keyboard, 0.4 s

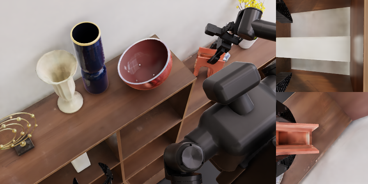R 379 1373 995, -32 94 6, 21 1 98, 67. L -216 1318 383, -54 17 82, 83 0 55, 105. Camera 1539, 0 87 50, 100 0 0

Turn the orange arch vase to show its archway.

R> r1 s2 q16 x40
